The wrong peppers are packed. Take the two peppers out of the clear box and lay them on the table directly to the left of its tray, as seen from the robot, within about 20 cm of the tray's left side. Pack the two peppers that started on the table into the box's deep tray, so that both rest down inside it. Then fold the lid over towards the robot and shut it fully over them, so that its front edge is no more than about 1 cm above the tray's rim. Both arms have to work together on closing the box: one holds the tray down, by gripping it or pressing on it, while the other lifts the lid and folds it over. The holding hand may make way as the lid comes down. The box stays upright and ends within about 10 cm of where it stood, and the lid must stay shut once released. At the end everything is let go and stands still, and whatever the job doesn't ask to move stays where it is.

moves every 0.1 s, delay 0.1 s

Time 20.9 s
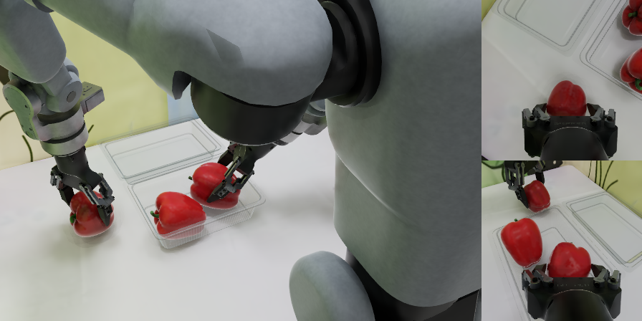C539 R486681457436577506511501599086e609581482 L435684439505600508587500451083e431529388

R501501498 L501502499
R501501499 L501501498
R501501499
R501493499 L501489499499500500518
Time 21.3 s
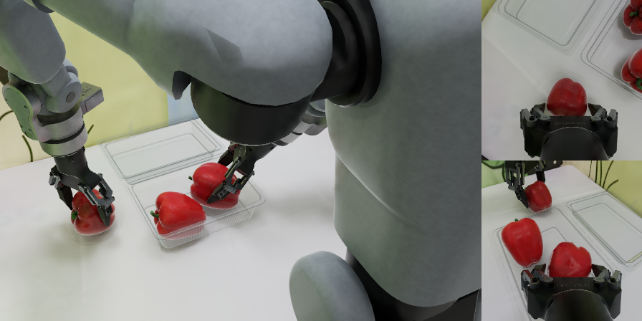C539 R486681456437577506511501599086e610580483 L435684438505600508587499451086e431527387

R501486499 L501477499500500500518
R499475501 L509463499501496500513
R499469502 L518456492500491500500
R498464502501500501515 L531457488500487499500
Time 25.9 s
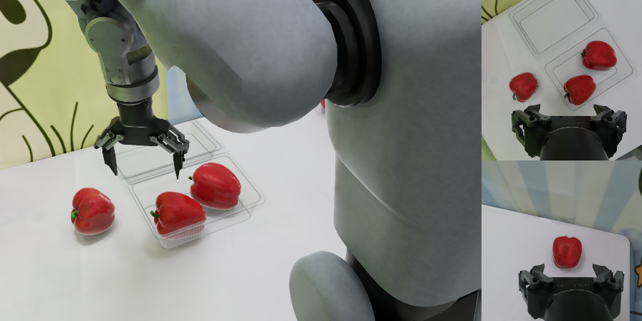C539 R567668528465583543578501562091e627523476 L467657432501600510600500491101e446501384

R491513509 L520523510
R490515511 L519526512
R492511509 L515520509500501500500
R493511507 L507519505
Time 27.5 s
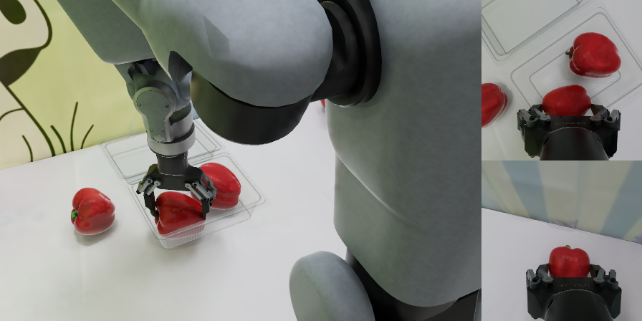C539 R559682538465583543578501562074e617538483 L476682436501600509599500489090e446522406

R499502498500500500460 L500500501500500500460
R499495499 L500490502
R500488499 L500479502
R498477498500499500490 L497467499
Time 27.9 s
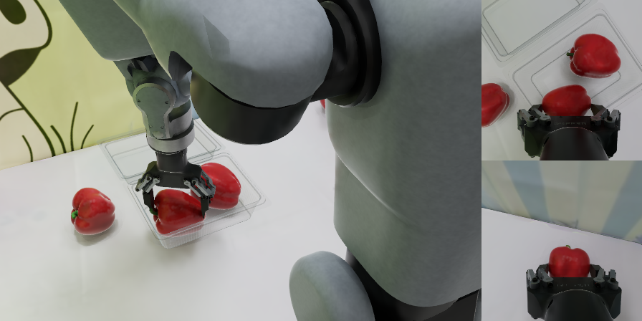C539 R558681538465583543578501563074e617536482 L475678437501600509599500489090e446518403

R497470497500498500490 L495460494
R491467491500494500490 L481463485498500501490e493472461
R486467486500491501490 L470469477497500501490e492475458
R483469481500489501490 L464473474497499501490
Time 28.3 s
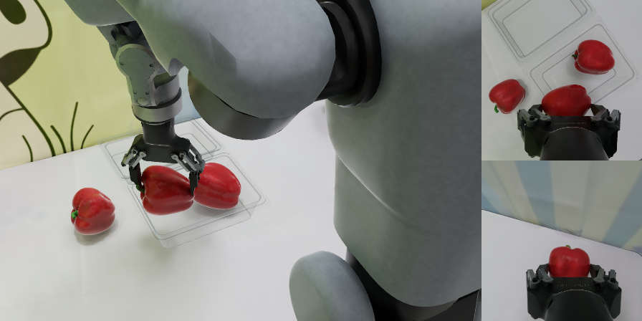C539 R555669534462583540573501568074e619527479 L467663432500600507599501489090e444507390

R482470480500487500490 L464472474497500502490
R484475482500489500490 L470477478497500501490
R488481488501492500490 L477483484e512480485
R491487490500494500490 L481487488499499501490e516481494
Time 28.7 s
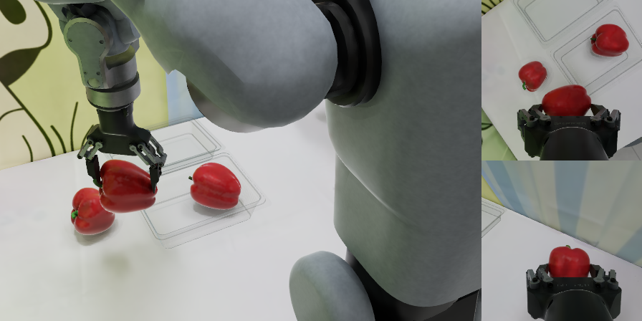C539 R549659528456583534562500579074e619518476 L455654423500600503599501489090e444499377

R493489492500495500490 L482488490
R495492495 L490493493499500501490
R496494495500498500490 L494495494e509492502
R497494495500498500490 L494495494e511491503
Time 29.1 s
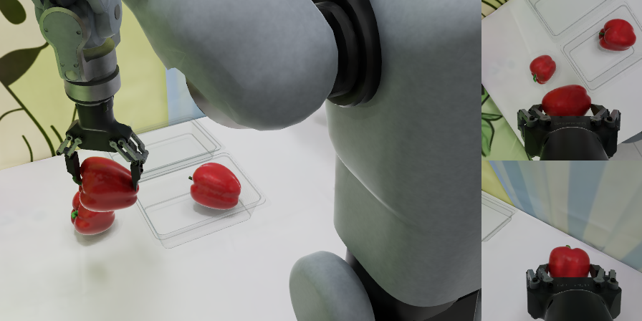C539 R546656525455583532558500582074e619516474 L450651420498600503599503489090e448494375

R496494497500497500490 L492494495499500501490
R497496497 L494496495
R498496498 L494496497
R498495498500498501490 L494496497
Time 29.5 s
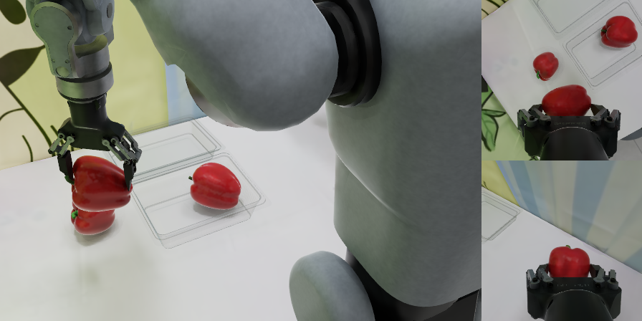C539 R545654524454583530556501583074e619514474 L448649418497600502599503489090e451492375

R498496498 L494496497499499500490e507495503
R498496499 L495497497e508495505
R499496500 L495498499
R499498499 L498499499
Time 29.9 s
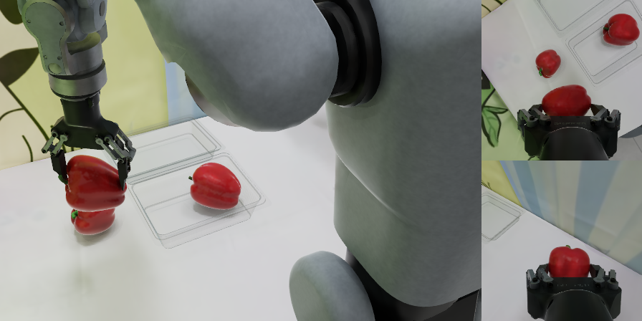C539 R545653523453583529554501584074e619514473 L446648417497600501599503490090e453491375

hold
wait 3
R490499496501497499490e494500501
R463501481501489498490e479502504
R428505457501480497490e460507508
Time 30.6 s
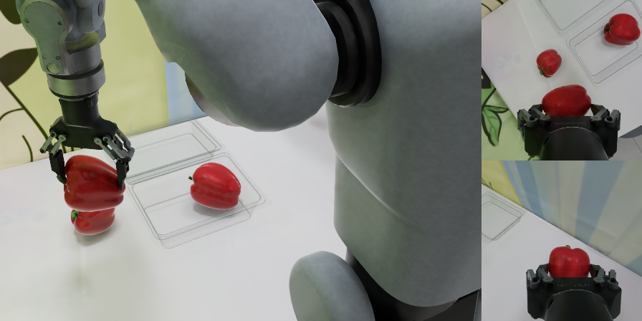C539 R539653520453584527549500587074e613515474 L446648417497600501599503490090e453491375

R401508432500473497490e444514510
R386508406500469498490e434520508
R385506384499467500490e430525503
R432503424499480501490e458517501
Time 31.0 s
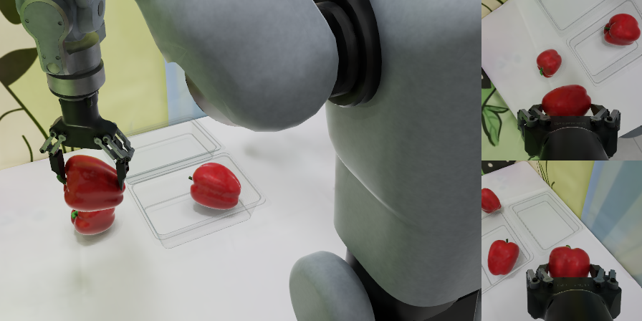C539 R495656484449586506508498600074e593520476 L446648417497600501599503490090e453491375

R442500422499482502490e462518498
R437498403499479502490e455523495
R435493387496478504490e452524492
R463494432498487503490e472516494
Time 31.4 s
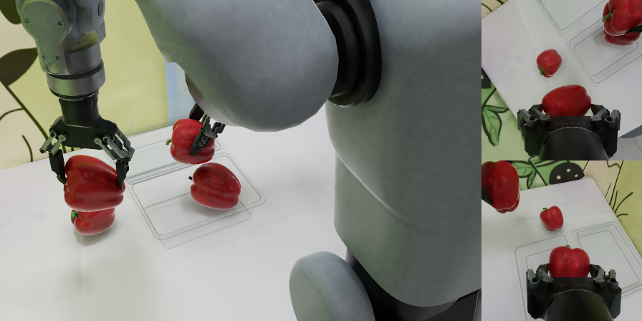C539 R470655444446583488479501598074e576528475 L446648417497600501599503490089e453491375

R485497475499495501490e489507498
R496499497
hold
hold
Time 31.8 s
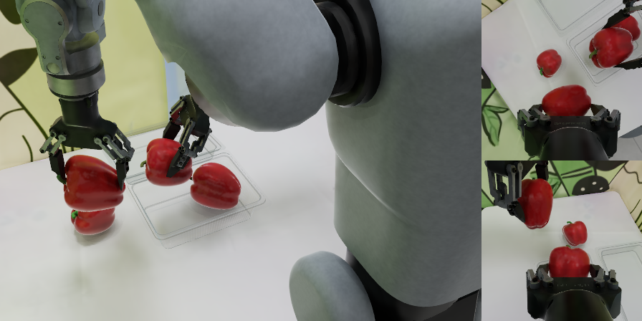C539 R468654441446583486477501597074e571531475 L446648417497600501599503490089e452491375

hold
R500511500 L500512500501500499490
R500521500 L500524500503500499490
R501527499e504535511 L500533498503500498490
R501528500e507540513 L501536498503500498490
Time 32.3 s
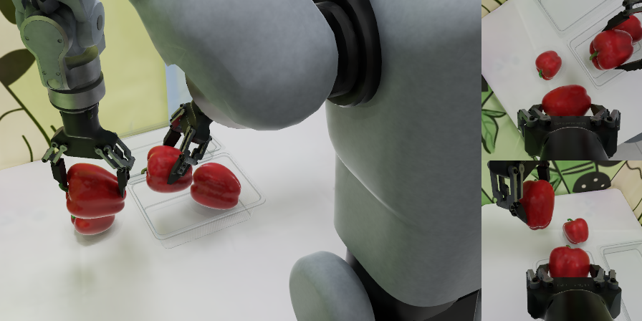C539 R468661441447583486476500597074e570536476 L446656418499600505599502489089e447496376

R500524499 L500532499502500498490e471530497
R500522500 L501532499502500498490e469533493
R499523501e506533506 L500534502503500499490
R500518501e512535508 L500526500
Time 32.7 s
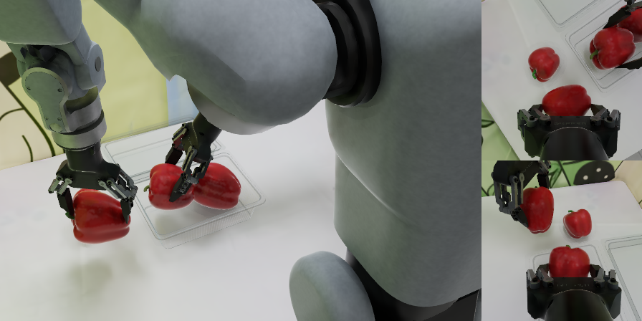C539 R468670440447583486475500597074e572548479 L446670417501600508599500489089e437508377

R500516501 L500523500e482526495
R498518502 L499526502501500499490e480531493
R500518501e508529502 L501523500
R500515500e511531503 L499517502
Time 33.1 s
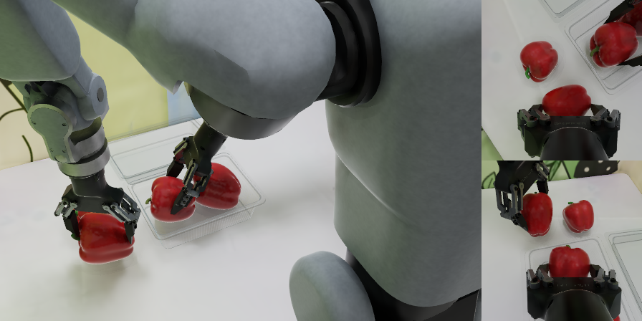C539 R468678440447583486476501597074e575560480 L446680417502600509599499489089e431519377

R499511500 L499514502
R499509501 L499512501e491516495
R500505502500500500514e505512501 L499507501500499501514e492512492
R500503501501500500511e505509501 L500502501500499500513
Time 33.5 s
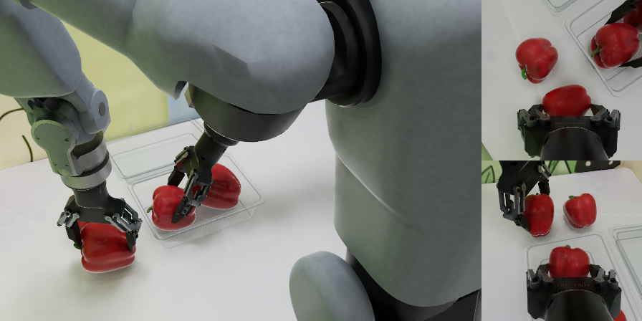C539 R467681440446583486476501597075e576566481 L446684417501600509599500489090e429523378

R501502501500501500509 L501500501500500500511
hold
hold
hold
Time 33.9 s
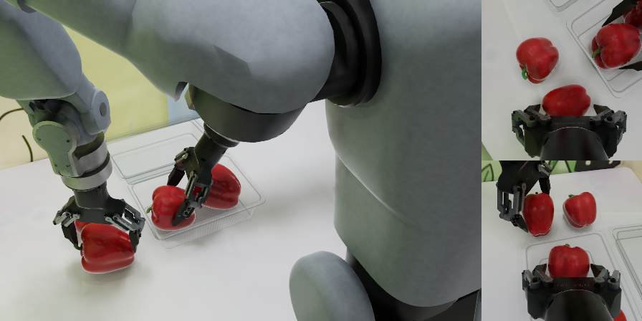C539 R468681441446583487477501597084e578567481 L446683418501600509599500489101e429522376

hold
R500493500 L500490499
R500485499 L500479499
R499475500 L504466501500503500500
R499470501e510487504 L507460500500507500500
R499466501500500501476e511484504 L510467501499513500500
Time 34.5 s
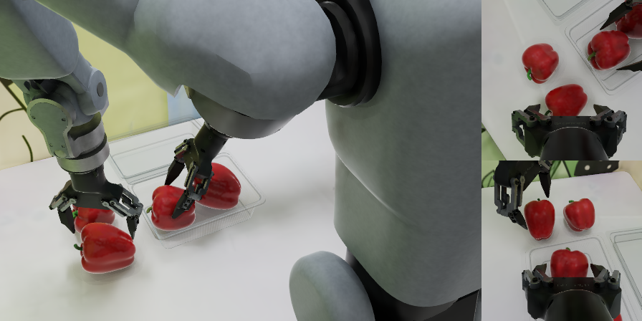C539 R468673440447584486477501597084e579563482 L447671418501600509599500485101e431515373

R499464500500500501476 L513477500498516500500
R500463500501499500483 L513481500499516501500
R499462500501499500495 L513481500499516501500
R499468500 L512485499498514501500
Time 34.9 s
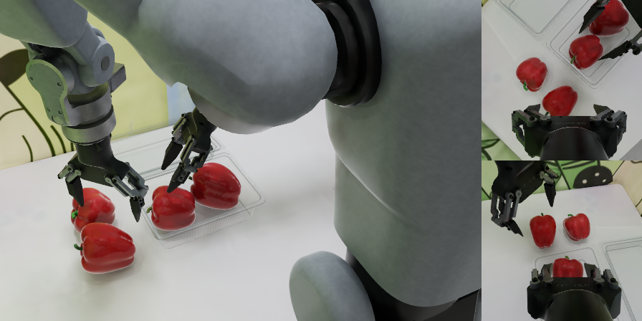C539 R467657440447583486477501597060e583554483 L452662418502600506591501460101e437506372

R499475500 L509488500499511501500e516484509
R500487500e499482498 L506493500500506500500e511489507
R500495500e497487498 L501498499
hold
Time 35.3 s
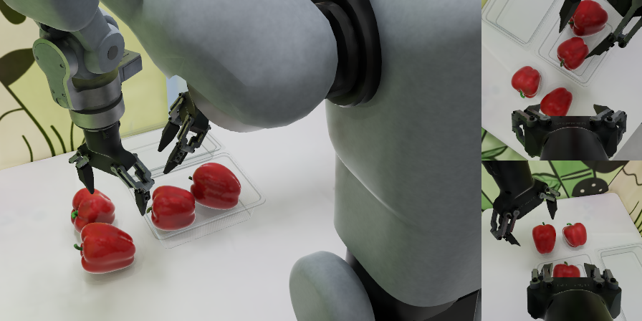C539 R467652441446583487477500597060e583550483 L454659419502600506588501453101e441502374

R501501498
hold
hold
hold
hold
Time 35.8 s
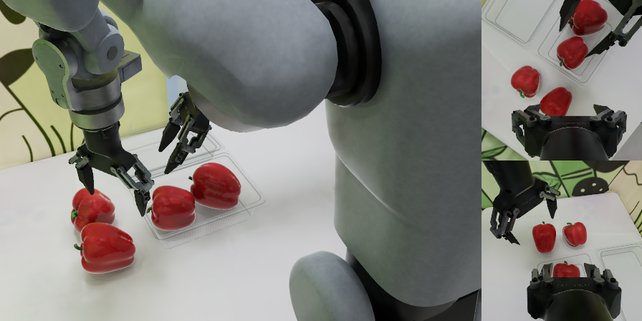C539 R467652441446583487476500597060e584549483 L454659418502600506588501453101e441502374

hold
R498500504499501501500e503502501
R492499517496504505500e510507503
R485500538494508510500e520514506
R486503561493510513500e528520507
R493506576492511515500e535525507
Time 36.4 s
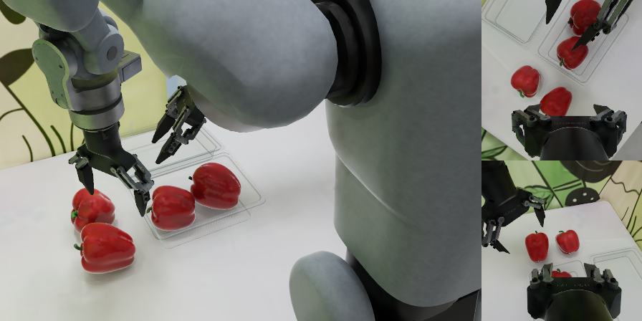C539 R462651451434574483482506598060e590554484 L454659418502600506588501453101e441502374

R505509589494511516500e540527505
R521515594497510516500e543528503
R537520592500508514500e543527500
R552526584502506511500e542525497
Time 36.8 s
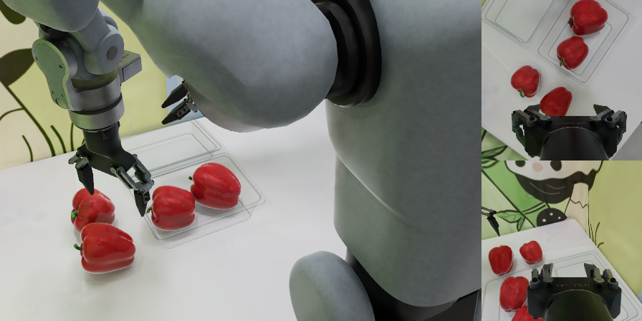C539 R468654485417554487491509599060e605564485 L454659418502600506588501453101e441502374

R559528571503504508500e539522495
R560528555504502505500e533518494
R551523539504501503500e526513495
R533515524503501501500e516508496
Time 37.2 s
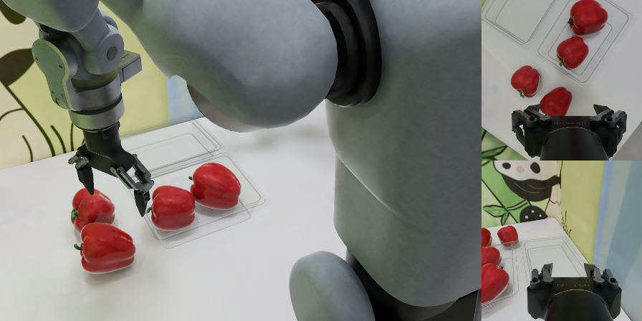C539 R490663507412546491492503600060e618571484 L454659418502600506588501453101e441502374

R515508511e507503498
R504502504
R502502502
R502501502
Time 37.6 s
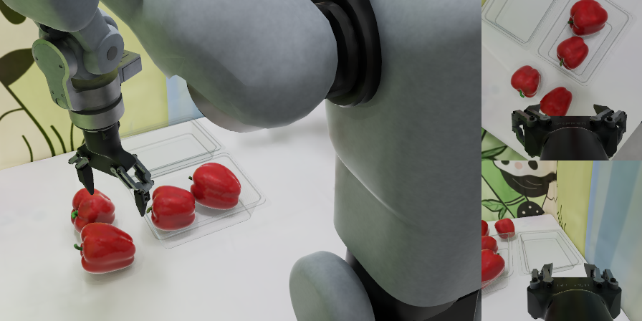C539 R493664509411546492492502600060e621572483 L454659418502600506588501453101e441502374

R502501502
R501501502
R501501502
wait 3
R499505499500500500460 L506502500499505500460
R498509499500500500460 L512505501499509500460
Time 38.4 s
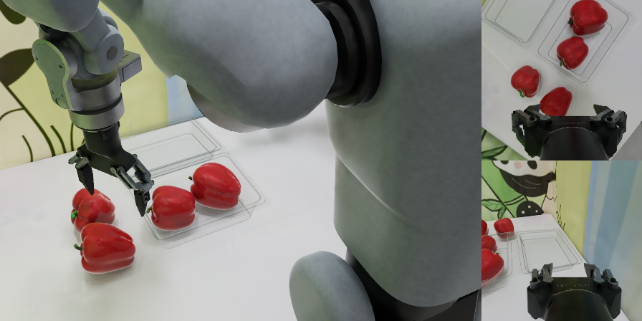C539 R494665509411546493493502600049e620573483 L454659418502600505587501450092e441502376

R495512497500500500460 L519508502499513500460
R494514497500500500470 L523509501499516501466
R493518496500500500482 L526510501498518501478
R493520496500500500495 L526511500498518500489e513503531
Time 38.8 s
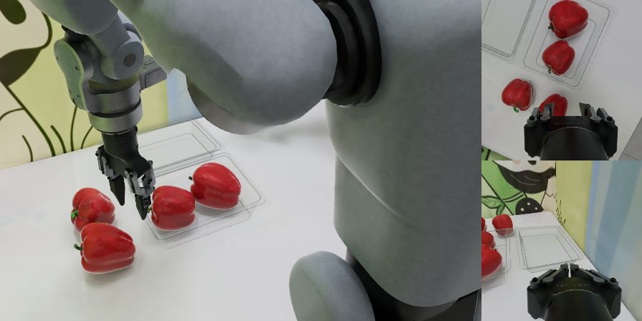C539 R492671509411546493493502600000e618576483 L462663419501600503574502432041e444503384

R492521496 L525511501498517500500
R492522497 L525510500498517500500
R492520496 L525511502499517500500
R492518496 L524513501499515500500
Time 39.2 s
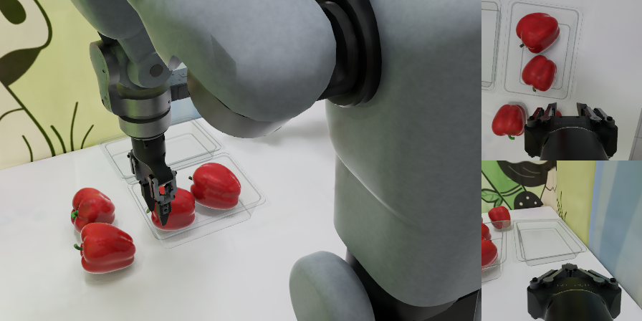C539 R490680507412546493493502600000e613582482 L471667420501600501554501416039e449506395

R491513496 L519518502499509500500
R490510495 L514522503499503500500e505520525
R490505495 L506521503
R491503496 L502519503
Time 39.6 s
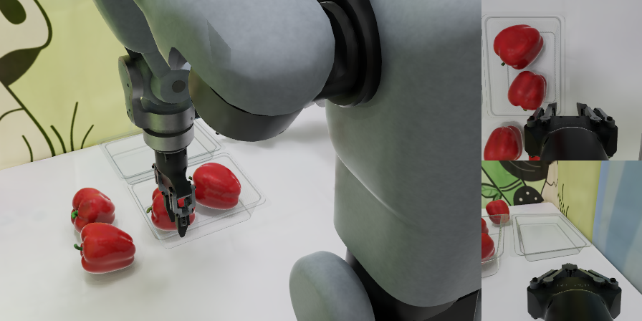C539 R487684505412546493493502600000e609586481 L477675421501600500547499412039e451511404

R489501496 L500512502500500500476
R487500494 L500506502501500500476
R487499494 L500502503501500500483
R489499494 L501502500500500500494
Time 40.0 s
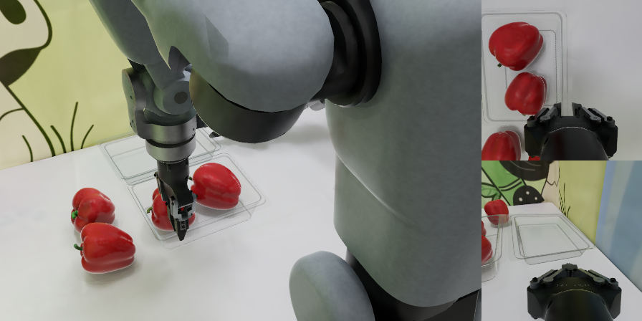C539 R483685504412546493493502600000e607586481 L477678421500600500547500412021e451515407

R492490498 L501501500500500500494
R494481502 L501501500500500500494
R496470504 L501501500500500500504
R497465503500499501500
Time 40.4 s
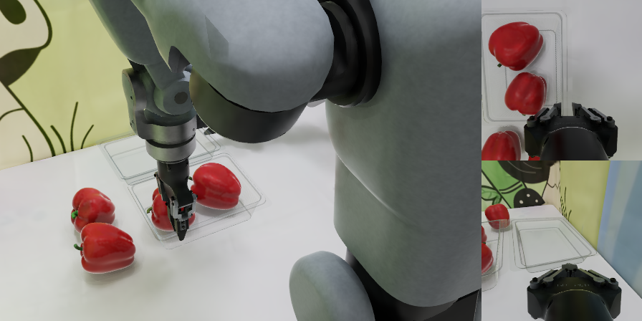C539 R481678504412547493493502600000e608582482 L477678421500600500547500412021e451515407

R499461497500497501500
R500460493500496501500
R500473494
R502475489500497500500
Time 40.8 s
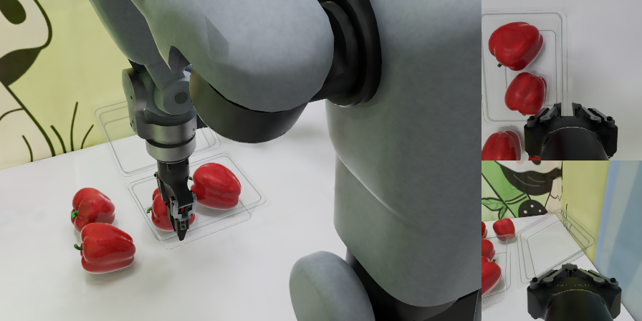C539 R482665503412546489489502599000e613573484 L477678421500600500547500412021e451515407

R506472483500496500500
R504474487500497501500
R507479483500497498500
R511478476501496495500
